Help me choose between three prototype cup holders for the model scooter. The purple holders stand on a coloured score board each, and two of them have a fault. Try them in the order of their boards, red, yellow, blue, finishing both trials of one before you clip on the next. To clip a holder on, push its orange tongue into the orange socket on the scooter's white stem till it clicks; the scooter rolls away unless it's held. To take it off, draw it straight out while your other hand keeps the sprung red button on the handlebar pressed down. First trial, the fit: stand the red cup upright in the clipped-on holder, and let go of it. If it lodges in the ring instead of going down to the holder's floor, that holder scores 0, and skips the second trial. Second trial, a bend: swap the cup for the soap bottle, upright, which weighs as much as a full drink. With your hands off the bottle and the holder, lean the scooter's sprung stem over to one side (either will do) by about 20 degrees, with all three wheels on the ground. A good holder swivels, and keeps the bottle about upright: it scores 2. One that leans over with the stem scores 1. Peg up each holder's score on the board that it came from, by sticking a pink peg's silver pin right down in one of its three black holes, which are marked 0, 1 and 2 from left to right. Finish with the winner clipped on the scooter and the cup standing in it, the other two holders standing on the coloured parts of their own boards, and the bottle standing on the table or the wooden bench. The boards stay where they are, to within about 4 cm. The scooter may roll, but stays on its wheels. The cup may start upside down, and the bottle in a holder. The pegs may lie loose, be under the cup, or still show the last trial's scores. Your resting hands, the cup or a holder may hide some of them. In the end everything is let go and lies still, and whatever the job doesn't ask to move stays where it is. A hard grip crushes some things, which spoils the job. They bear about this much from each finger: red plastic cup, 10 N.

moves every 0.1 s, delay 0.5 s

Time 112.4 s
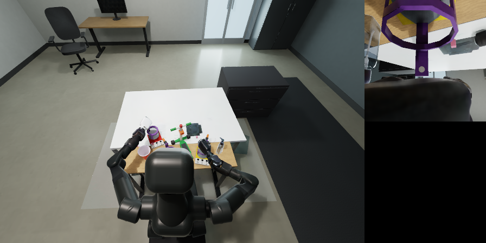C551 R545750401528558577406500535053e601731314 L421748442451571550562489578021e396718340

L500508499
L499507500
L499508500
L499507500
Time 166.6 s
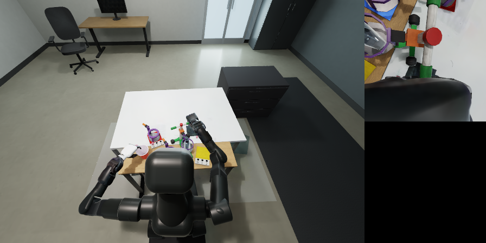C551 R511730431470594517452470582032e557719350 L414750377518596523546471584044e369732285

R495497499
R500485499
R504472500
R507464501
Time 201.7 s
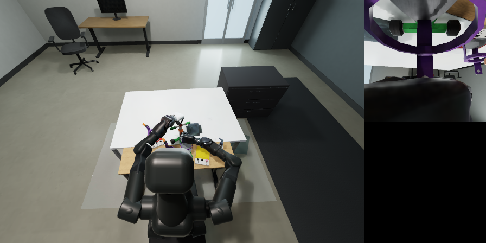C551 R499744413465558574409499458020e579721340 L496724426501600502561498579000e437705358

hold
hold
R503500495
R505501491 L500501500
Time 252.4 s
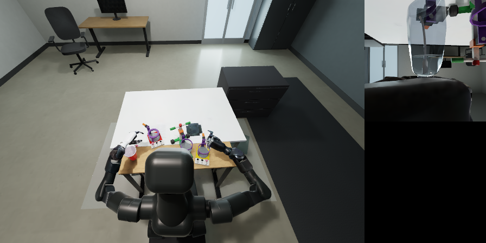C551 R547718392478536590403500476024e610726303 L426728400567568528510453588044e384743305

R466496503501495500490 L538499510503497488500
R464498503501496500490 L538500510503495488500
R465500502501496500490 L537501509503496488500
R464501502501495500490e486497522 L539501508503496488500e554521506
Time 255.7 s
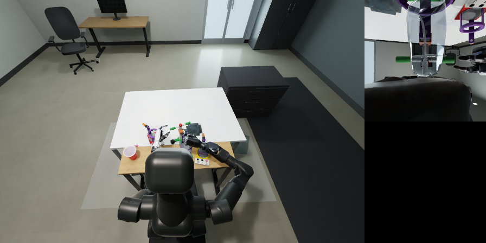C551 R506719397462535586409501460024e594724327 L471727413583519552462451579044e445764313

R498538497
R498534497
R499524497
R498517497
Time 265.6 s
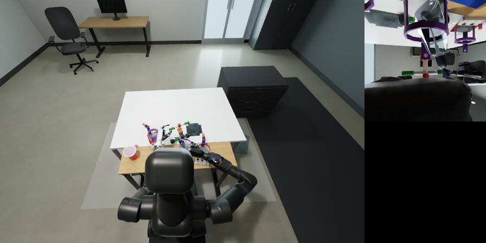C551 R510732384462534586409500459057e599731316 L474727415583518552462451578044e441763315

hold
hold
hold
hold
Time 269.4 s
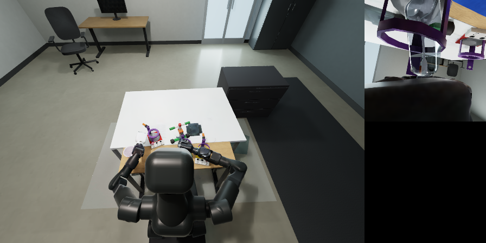C551 R498741397471540587408514463023e588726332 L412761412449581529528483595044e396747317

R509498501499500507490 L493520496497496517500
R508498501499501506490e500515489 L494517497497497514500e516511498
R507497501499501505490e499516489 L496515497497498511500e516512497
R505497499498500504490 L501511498498499505500
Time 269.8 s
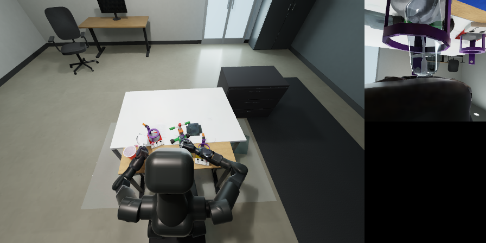C551 R501741398467538586407504463023e589729329 L407769411427565523524493597044e400751316

R501497496499499503490 L503506499
R501492498 L503502501
R501490498 L503501501
R502489498500500502490 L503500501
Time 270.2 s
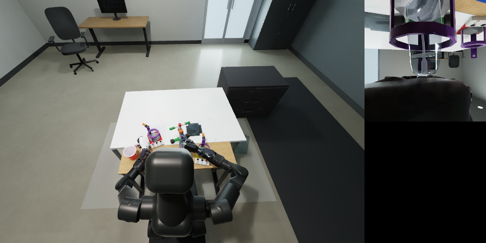C551 R505740398465536586407497464023e589732326 L404774409415551517519499598044e403753316

R502488498e501503497 L503500501e507505498
R501491499e500504497 L502500501e508506497
R500495499 L502502500
R497500497
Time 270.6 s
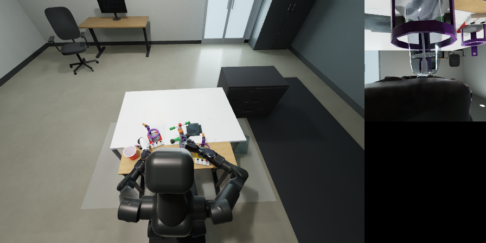C551 R505739398464536586407495464023e590733325 L404775409415550516519500598044e405754315

R497499497
R497498497
R497498498
R498498498
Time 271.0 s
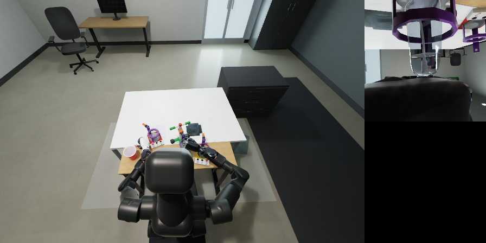C551 R506736398465537586407495465023e590733324 L404775409415550517519500598044e406755315

R498498498
R499499499
hold
hold
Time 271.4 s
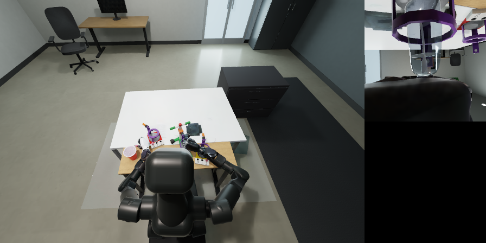C551 R506736398465537586407494464023e590734324 L404775409415550517519500598044e407756315

hold
R500485501 L493505499
R500470502 L485510498
R500472502 L486510497
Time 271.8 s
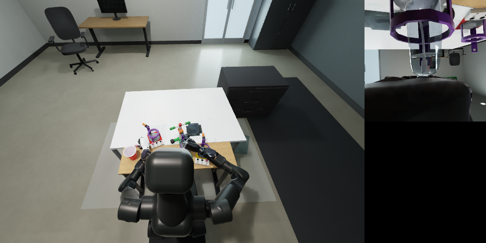C551 R506736397464536586407494464023e590733324 L404775409415550517520500598044e407756314

R507469504 L488508497
R511468503500502500490 L492508500
R514463503 L492509500e504504496
R525473501502504499490 L491510499e505505496
R536488500502506499490 L493510498
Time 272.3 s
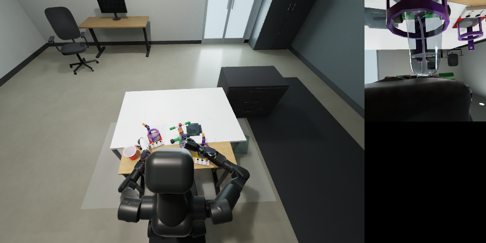C551 R504728397462536585408493462023e592729326 L402778409415549518520500598044e406756313

R544497500501508498490 L495511498
R534501500500506499490 L496507499
R534502499499506499490 L497503499
R538499498499506499490
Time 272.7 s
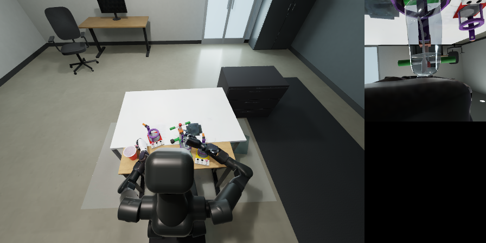C551 R510717397464535587407493464023e596724324 L398781409415550517520499598044e406757312

R544497498500507499490 Le506504498
R534499499500505499490 Le506504498
R533501498500505499490 L500502499500499499460
R537500497500506499490 L500501500500500500460
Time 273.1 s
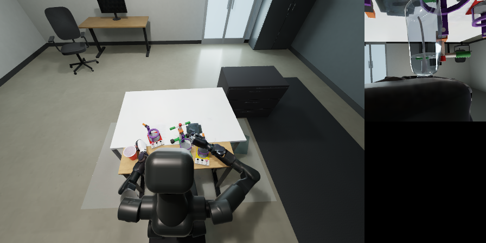C551 R520717396470535589405494470023e603721319 L398783409415550517520500598044e407758312

R543500497500507499490 L499500500500500500485
R533500498500505499490
R533505499499506499490
R537508500500507499490
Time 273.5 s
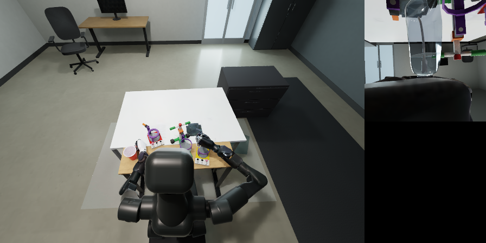C551 R532716395475535590403494475023e609718312 L397783409415550517519500598026e408758311

R543511500500508499490
R533510501499507499490
R529516502499507498490e503510484 Le505503499
R530521503500508499490e500518484 Le506503499
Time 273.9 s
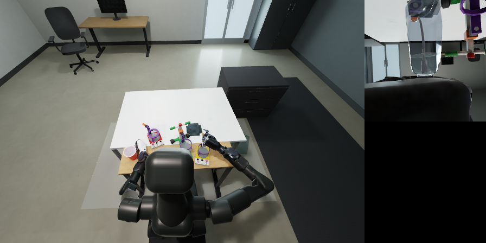C551 R544716393481534592402494481023e613715305 L397783409415550517519500598013e408758311

R533530504498510500490
R522526502497507500490
R518527503498506500490
R518528505500507500490e491527492
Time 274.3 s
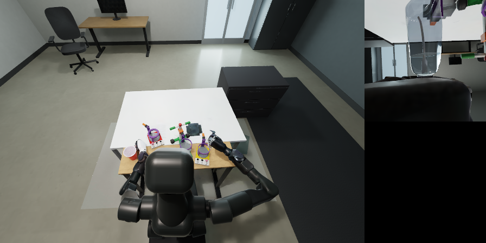C551 R556718393488533594401496489023e615715298 L397783409415550517520500598013e408759311

R521536506500509500490e488533490
R514529503498506502490
R512531502498506502490
R516531505500507500490
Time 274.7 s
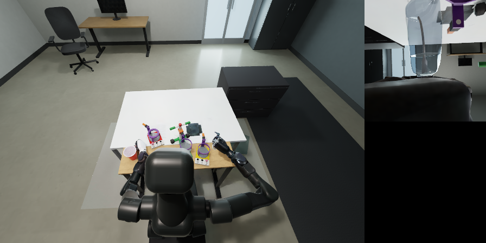C551 R565726394497534594400496498023e615721294 L397783409415550517519500598013e409759311

R518533506499508500490e483531494
R513535504498506501490e481533493 L501494500
R506535501499503503490 L501488500
R501530499 L500483501
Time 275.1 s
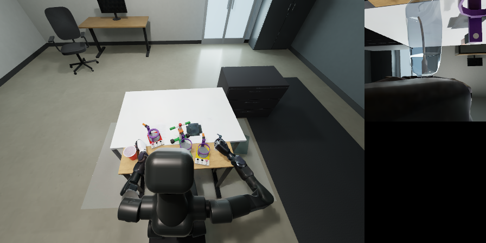C551 R570737395505533594400497507023e611730292 L397783409415550517519500598013e410759311

R501521500 L499482501
R500510500499501500540e490513497 L496487501
R501504500499501500540e493510497 L496492502
R501502499499501501530 L497496501
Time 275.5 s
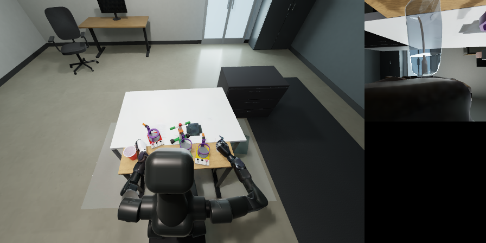C551 R576750397512533594401497514023e606739291 L398781409415550518521500598013e409759311

R499507498498500500509 L498497501
R500507499498500500505 L498497501
R501506499 L498497501
R501505499 L498497500
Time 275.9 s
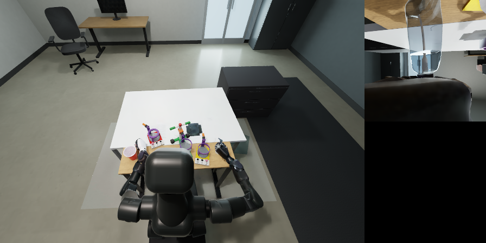C551 R576751398513531594401497515050e603742291 L398778409415550518521500598013e409759311

R501503499 L499498500
R498498490
R496494483
R497493481
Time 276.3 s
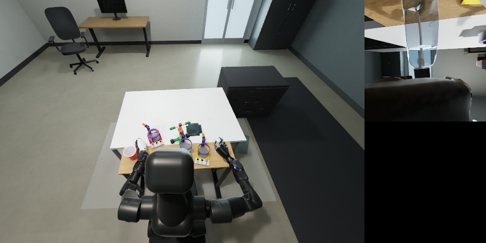C551 R575751398513532594401496514056e602743291 L398778409415550517520500598013e408759311

R501497487e500505485
R502496491e498506488
R500494492
R497494492
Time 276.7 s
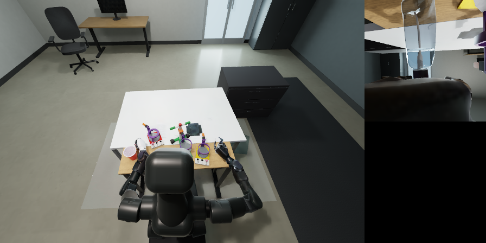C551 R573751395511532594401496514056e603744289 L398778409415550517520500598013e408758311

R500494494
R502494495
R503493496e500501494
R502493495e500502494
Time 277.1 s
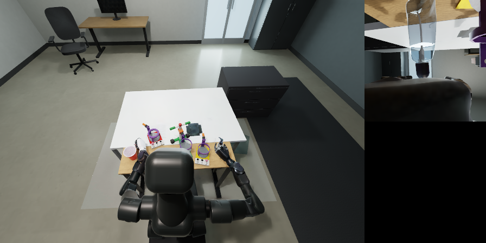C551 R573748391512533594401497514056e603744284 L398778409415550517520500598013e408758311

R501495496
R499500498
hold
hold
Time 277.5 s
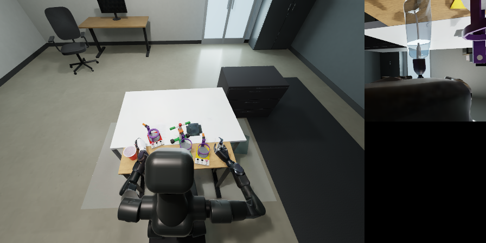C551 R573745389512533594401497514056e604744282 L398778409415550517520500598013e408758311

hold
R489499503499498500500 L508499496498502496500
R477498505498496499500 L516498493495503492500
R469496507498494499500 L525495489493505488500
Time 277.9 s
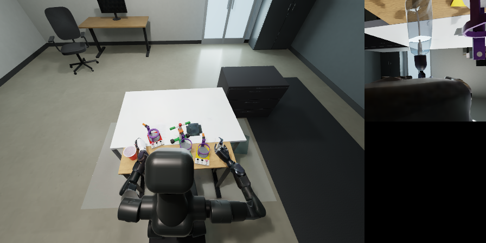C551 R573745388512533594401497514057e604744281 L398778409415550517520500598013e408758311

R467493508498493500500 L529495487492506485500
R467493509498493500500 L531493486492507484500
R467492509499493500500 L531493486491507483500e487492503
R466492509499493500500 L531493487491507484500e484488506
R466492509498494500500 L528491488492507486500
R466492509498494500500 L530490488492507485500
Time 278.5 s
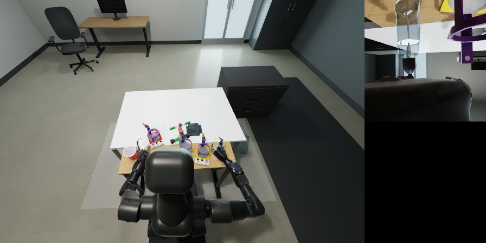C551 R563746390506538592400499507057e603744286 L409776404428567516528507596013e407758311

R465491508499493500500e497492526 L532493487492507484500e489489507
R465491508499493500500e497489527 L532494487492506484500e486487508
R467490509499493499500 L529494486491507485500
R481490507500496500500 L517496493495504492500
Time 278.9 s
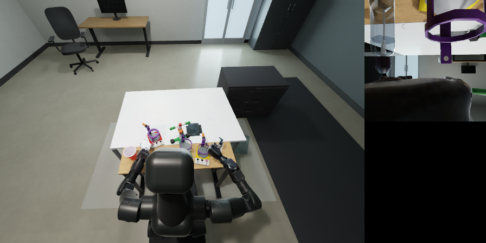C551 R552745392499541591400500499057e601744292 L420775398445583511538513592013e404756312

R479492507500496500500 L518497493496503491500
R474496507498495500500e496488523 L527498487493505487500e492492504
R479496505498496500500e500486520 L520498491495504490500e488489504
R481492507500496499500 L517499491495504492500
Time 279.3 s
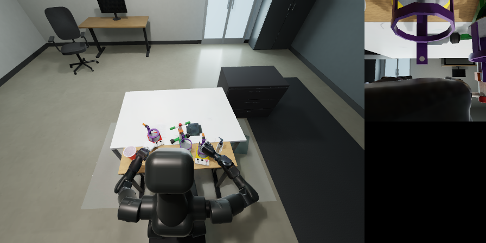C551 R539743395491544589401500490057e599742301 L434773391468595503551515585013e401752314

R479492509500496499500 L524498488493505488500
R482495507499497499500 L520500491495504490500
R477495506499496500500e495487521 L522501490495503490500e496496502
R474495507498495500500e494484524 L528501486492505487500e495495502
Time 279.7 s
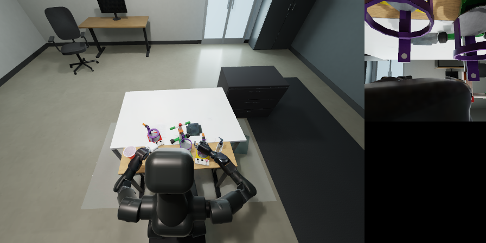C551 R530743397485547587401499483057e597740308 L442773387482598495558515580013e400751316

R481493507500496499500 L520502489494504491500
R482490509500496500500 L520500491495503491500
R475495507498495500500 L528501487493504487500
R478497505499496500500e492487519 L523502490494504489500e501500500
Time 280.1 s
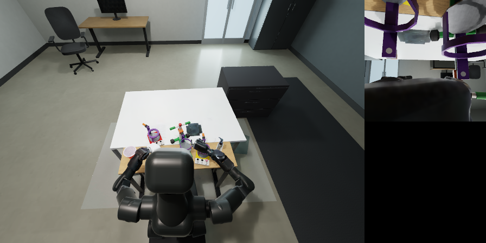C551 R524742399481549585402499479057e596738314 L450772383495599488563512577013e399750316

R477495504499495500500e493484520 L522503490495504490500e499500500
R480494507499496499500 L521503488494504490500
R482492508500497499500 L521501490494503490500
R486494504 L514502494496502494500
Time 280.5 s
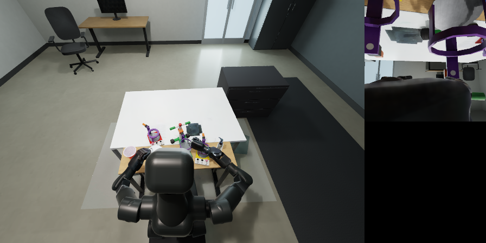C551 R517741402478551583403500475057e593734320 L459771377508597479570510571013e398749317

R488497502499497500500e496489511 L513502495497501494500
R489499503e496487511 L513502495497502494500
R491496505500498499500 L513502494497502494500e501501499
R492494504 L511501495498501495500e500500500
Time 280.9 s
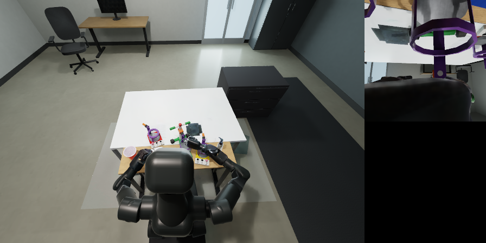C551 R509740403474553581405500469057e590730326 L467772372519593470575506566013e400750317

R493496503 L508502496498501497500
R493499501500498500500 L507502497498501497500
R493500502e497491507 L507501497498501496500
R493500502499499500500e497489508 L508501497498501496500
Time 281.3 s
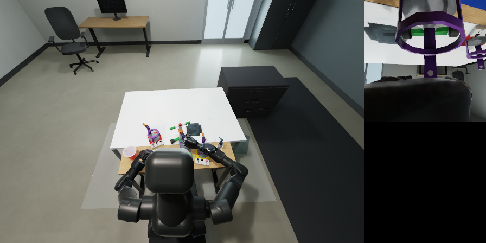C551 R505740404471554579406499466057e588728330 L473772369526590465577502563013e402752316

R495497502 L507501498499500497500
R499496504 L505501499
R501498503 L503501499
R501499502 L502501500
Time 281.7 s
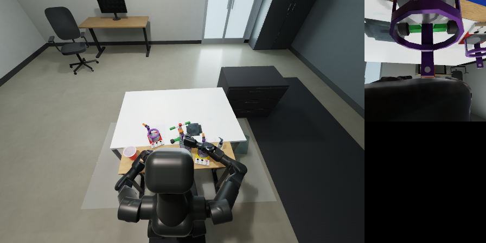C551 R502740404469555578407499464057e587726332 L474772368528588462578501562013e402752316

L502501500
L502501501
hold
hold
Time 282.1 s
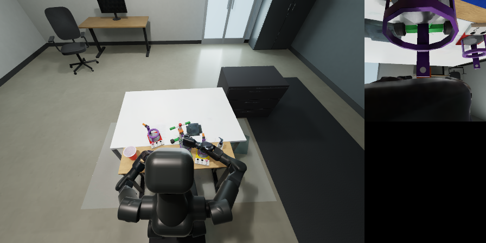C551 R501740405469555578407499463057e586725334 L475772368529587461579501562013e403753316

hold
hold
L501503498
L501506496
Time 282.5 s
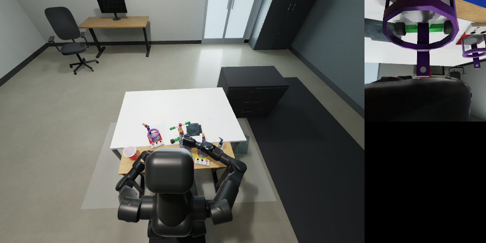C551 R501739405469555578407499464057e586724334 L476772368530587462578500562013e403753316

L501509496
L500510498
L500509499
L500509499
L500509500
L499509500
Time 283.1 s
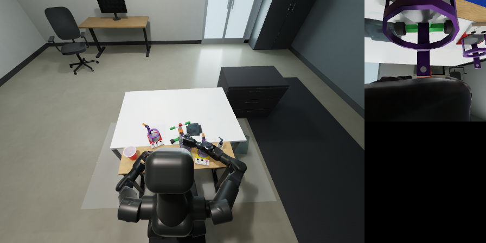C551 R501739405469555578407499464057e586724334 L476774367531587461578500562013e403754315

L499506500
L499503500
hold
hold
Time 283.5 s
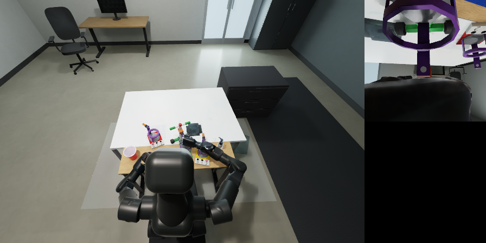C551 R501739405469555578407499464057e586724334 L476777367531587461578500562013e404755314

hold
hold
L500502500
L499503500
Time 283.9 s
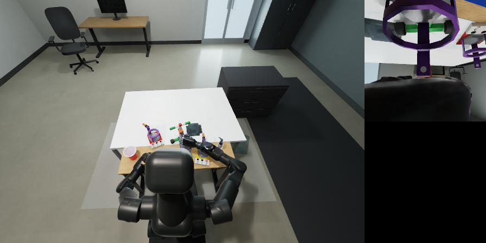C551 R501739405469555578407499464057e586724334 L476778367531587462579499562013e404755313

L499503500499500500530
L499503500499500500530
L500502500499500500514
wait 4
L499489502
